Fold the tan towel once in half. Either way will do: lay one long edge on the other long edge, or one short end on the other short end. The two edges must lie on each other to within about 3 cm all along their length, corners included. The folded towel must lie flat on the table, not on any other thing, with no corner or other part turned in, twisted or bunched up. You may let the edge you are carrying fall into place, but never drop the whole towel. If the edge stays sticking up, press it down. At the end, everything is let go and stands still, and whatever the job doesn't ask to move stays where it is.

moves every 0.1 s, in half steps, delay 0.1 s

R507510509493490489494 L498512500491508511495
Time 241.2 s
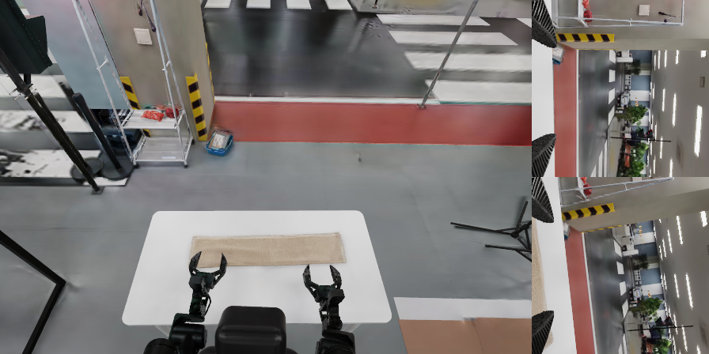C549 R561784380495507600599513504093e551766230 L445783392509501600600497491093e433771241

R516522519486480477494 L498522498484516522495
R526516524485478471491e621492528 L492520499482520526491e401488512
R524516524485476471493e630484534 L494522499480520526493e391484521
R516520523483474469491 L498520500481522528490
R518522522481476472493 L502518500482522526493
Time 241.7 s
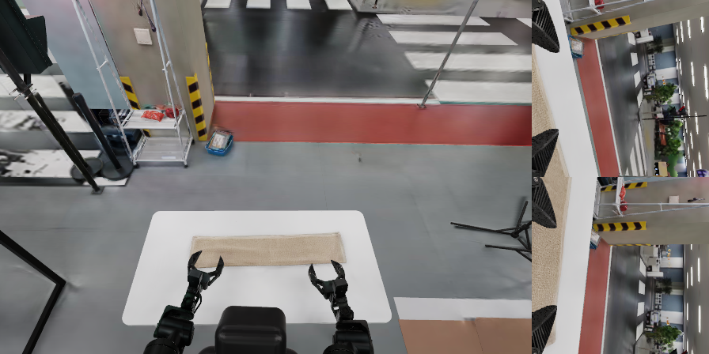C549 R564791384480523595598496521083e573764236 L444790391522520596596512476084e416768244

R520518522483476473491 L498518500482520526491
R522518522485476471493 L496518500482520526493
R520522520485476471491 L498516502482522526491
R516522519483476471493 L498518502482520526493
R516524519483476471491 L498518504482520526491
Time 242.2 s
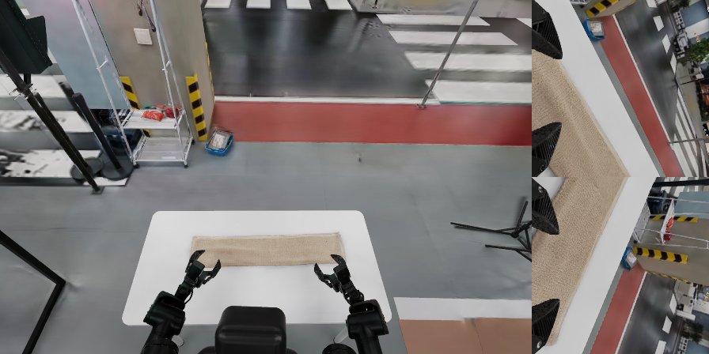C549 R568797388468545584587478544072e591758248 L444797390531543585585527455072e402764253

R514520519483476473493 L500518502482522526493
R514522517483478473491 L498516504482520526491
R514520519483476471493 L498518504482520526493
R514522517483476471490 L498520504482522526491
R516520517485476471493 L496522504482520526493
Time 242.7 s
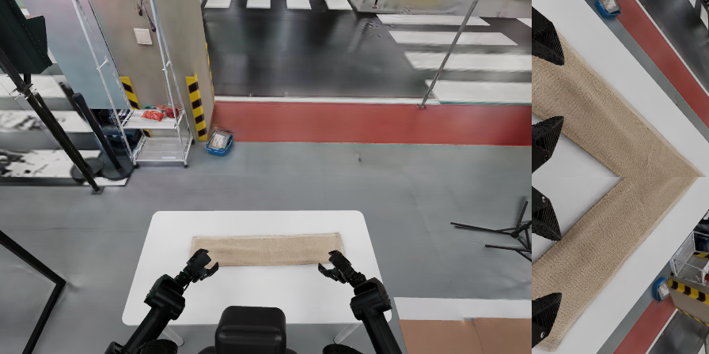C549 R572804391465565567568468566060e604750263 L443803389534565569567534435060e391758269

R511520513483476473491 L496522504482520526491
R511520515483476473493 L498520504480520526493
R510518515485476473491 L496520504481520528491
R510520515485476473493 L499518506482520526493
R507520513483476473492 L497520506482520526492
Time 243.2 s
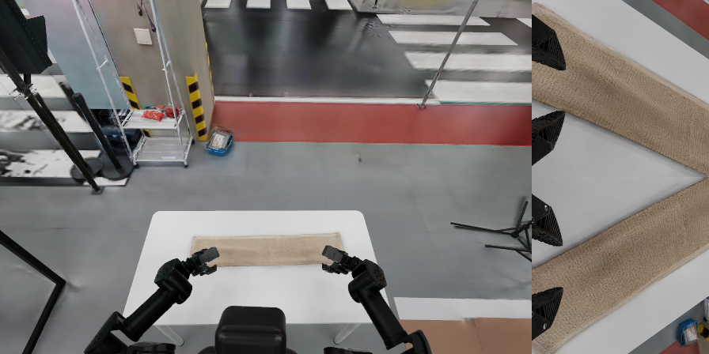C549 R574811392470583548543467584048e608743279 L443810389527583549546534418048e387750287

R507518513483478471494 L495522507482520526494
R503518514485476473500 L495522507482520526500
R499520512484476475500 L496522504481520528500
R503510508490486485500 L501510506490512517500
R499506510493488487500 L503508508493510513500
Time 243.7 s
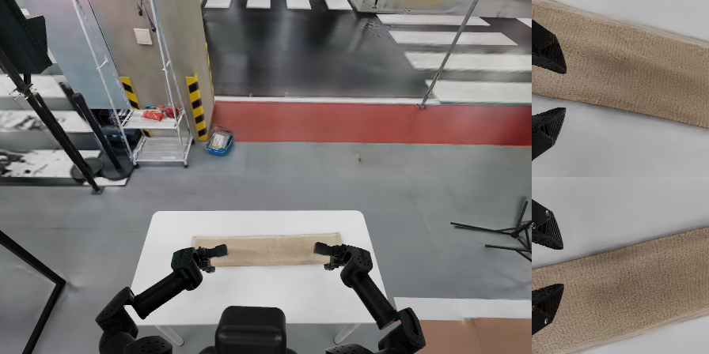C549 R576817394483594530518473595041e604740293 L442817389515594530524526406042e389743303

R504514504490486483500 L498514502489512515500
R496514504490484485500 L502514502487514515500
R498512504490486485500 L500512504489512515500
R502512504490486485500 L500512504489512515500
R498512504490486485500 L502514502489512515500
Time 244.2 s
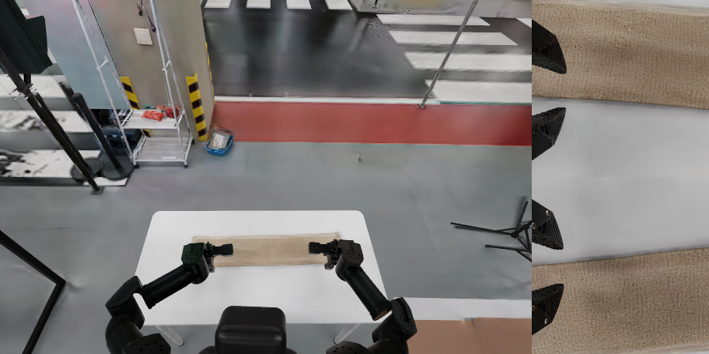C549 R577820394493598520503481598041e601739300 L442820389505598520511519402042e394740311

R500510504493490487500 L500510504491510513500
R496504504497494494500 L500504502497506506500
hold
hold
hold
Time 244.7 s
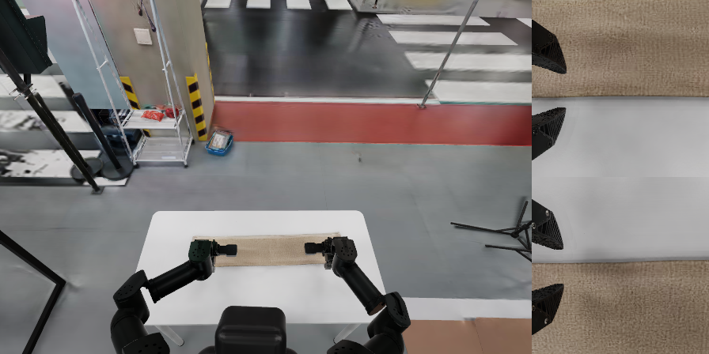C549 R577822394499599515495485599041e598739304 L442822389499599515504515401042e397738315

R502506502 L500506500
R502510504 L500512498500498500500
R500512504 L499516494
R498514504 L501516494
R498514502 L502516498
R500514500 L502514498
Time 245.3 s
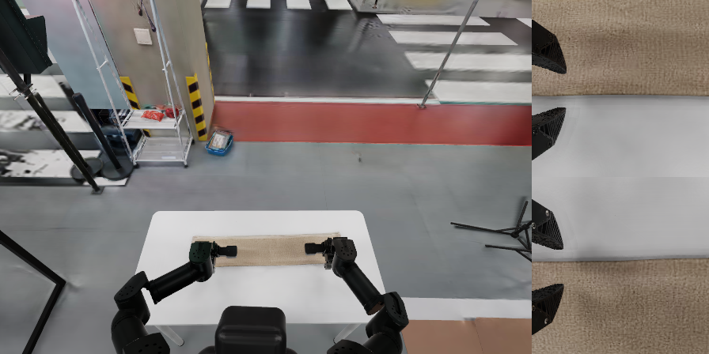C549 R577824395499599516496484599041e597739304 L441824388499599515505515401042e398740314

R500514498 L502514498
R500516498 L502516498
R498516496 L504514498
R498516496 L504514498
R498518496 L502516500
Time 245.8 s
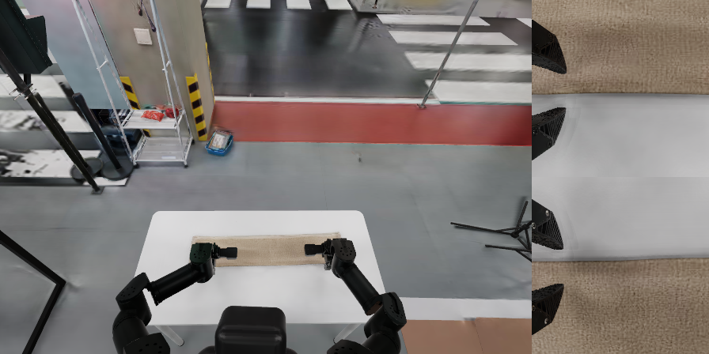C549 R577827396499599516496484599041e596740305 L441828388499599515505515401042e398741314

R500516496 L502514498
R500516496 L502514498
R500518498 L504516498
R500500500 L500500500
R500500500 L500500500500500500500
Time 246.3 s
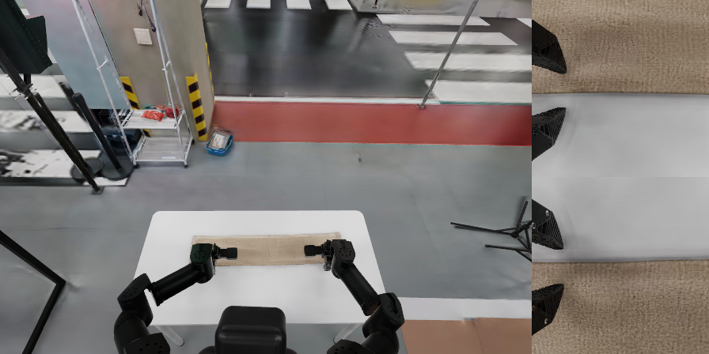C549 R577830396499599516495484599042e595741305 L441830389499599516505516401042e399742314

hold
hold
R500492496500500500490 L501492494500500500490
R499482494500500500490 L501482492500500500490
R500486496502500500460 L499486494500500500460
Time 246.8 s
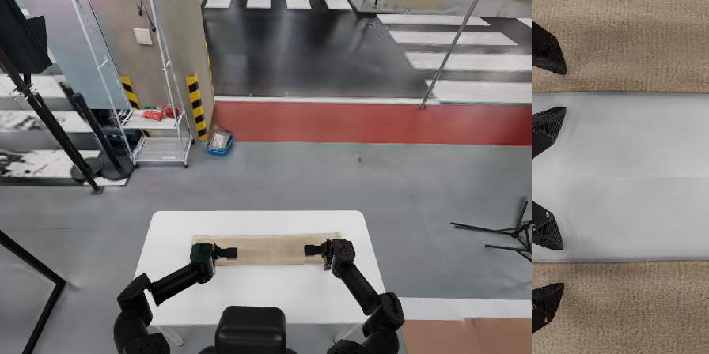C549 R577829396499599515495485599037e595741305 L442828389499599516505516401037e399742314

R500494498502500500465 L498494500500500500465
R500500496500500500476 L498498500500500500476
R500500498500500500491 L498500500500500500491
R500500500500500500491 L498500500500500500491
R500500500500500500491 L498500500500500500491
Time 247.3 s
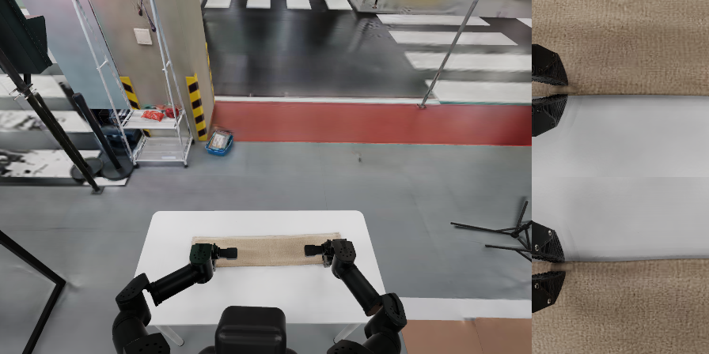C549 R577827395499599516495484599009e597740304 L442827388499599516505516401009e398741313

R502476482 L498476484
R503452466498500500491 L499452466498498500491
R507428447494500501491 L501426446494500501491
R508414433492500501491 L502414434492500501491
R508412437494500499491 L500412440494500499491
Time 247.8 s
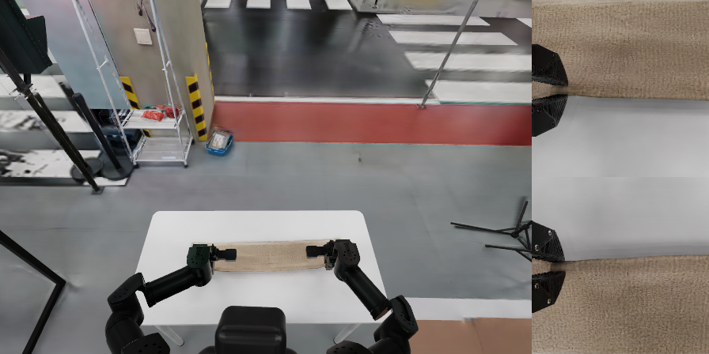C549 R577817386498599512496488599009e603737299 L442817379499599512506512401009e393737312

R509418443492500499491 L501416448492502499491
R505436467492500499491 L497432472492500501491
R505448493494500499491 L498446496494500501491
R505470506 L496472504
R505488508 L496490504
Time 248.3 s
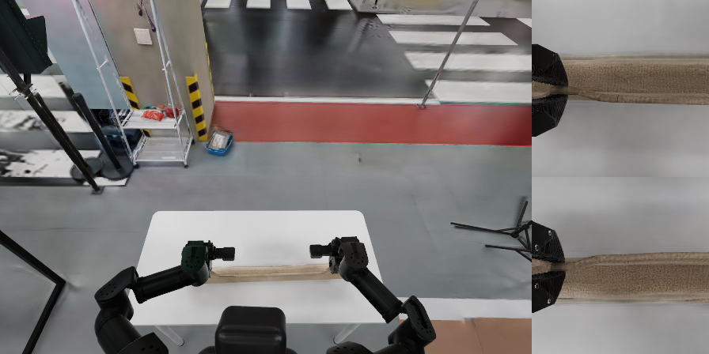C549 R578800376499600505495495600009e610731295 L442800370499600504505504400009e388729313

R504498502
R504498502
R504498502
R504498502
R504498502
R504498502
R503506514498500498491 L495506513498500500491
R504514524494500499491 L494514523496500498491
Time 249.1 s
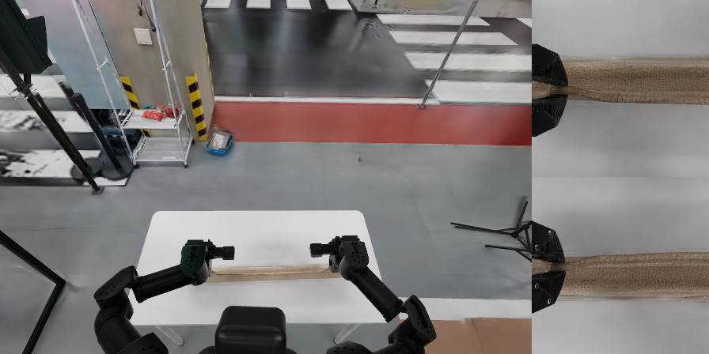C549 R578800377499600505495495600009e609731296 L442800370499600504505504400009e388728314

R505532536494502499491 L494530537496498498491
R506544544494502499491 L496546543494498501491
R505548550 L495550549
R505544556e462502546 L493546553
R506536558e459496550 L491540557
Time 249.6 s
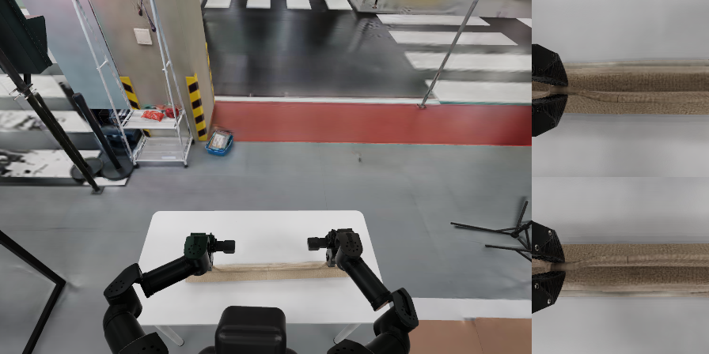C549 R577809387499600500494500600009e601734305 L441808380500600500504500400009e394731317

R508530560 L494534559498498500491
R507520554498502498491 L493522553
R506514546 L493514549498496500491
R508506537498502496491 L494508537
R508504525 L493504529498498500491
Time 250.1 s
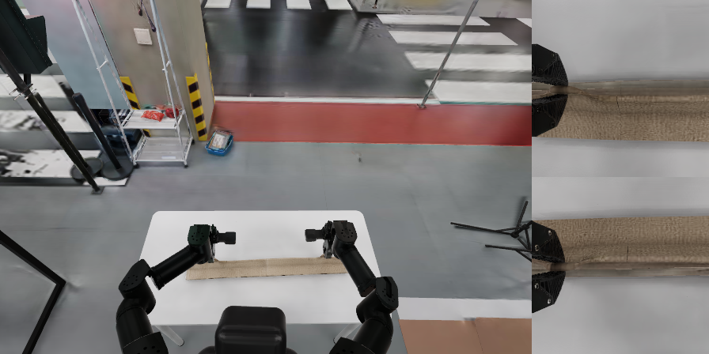C549 R577815398498600499494501600009e590733316 L441815391500600498505498400009e402733322

R509502513498502498519 L496502517500500500519
R511502505500502498519 L495500509500498500519
R508502499500502498516 L496502504500498502516
R496502498500498500507 L504500502500500500507
R494502499 L508498499
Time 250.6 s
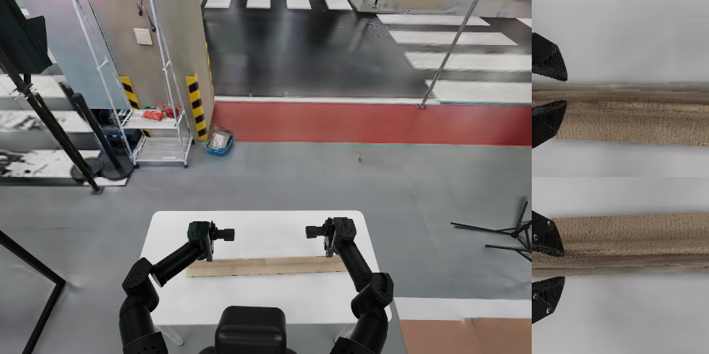C549 R579815402500600498496502600025e586732320 L439816395499600497506497400026e404732324

R494504499 L508498499
R496502498 L506500499
R496502498 L504500500
R498476498502500500519 L504474500504502500519
R498452500506500501519 L502450500506500499519
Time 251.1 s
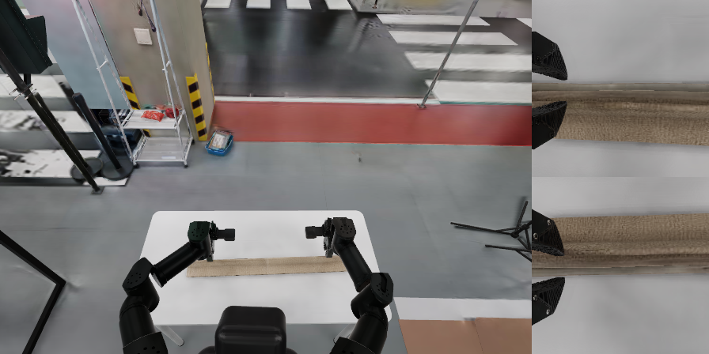C549 R578815402500600498495502600029e587731319 L440815395500600497505497400029e403732323

R501418494512500501531 L497418494512500501531
R502400482516500500522 L498400484518500500522
R503406472516498500521 L501406472516500500521
R504420461514500501512 L501420464512500501512
R501458474506500501507 L502456476508502501507
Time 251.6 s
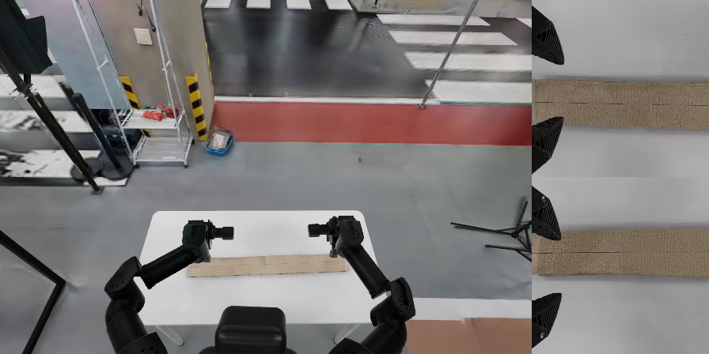C549 R578795397499600508495492600064e600728311 L440795390500600508506508400064e394727320

R499486492 L499486492e488484499
Le496488502
L494496505
L496498502
hold
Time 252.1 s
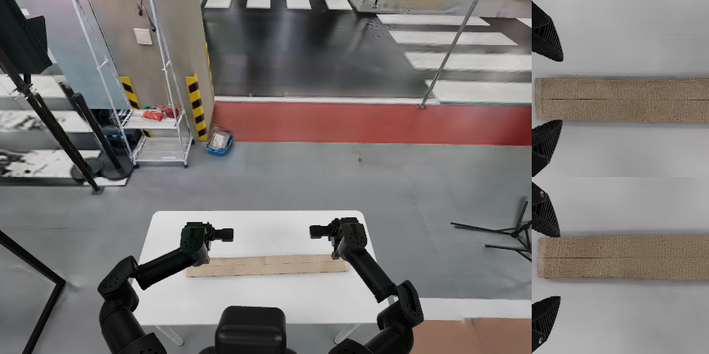C549 R578791395499599510495490599068e603727307 L440791388499599510505510401069e391724319

hold
hold
hold
hold
hold
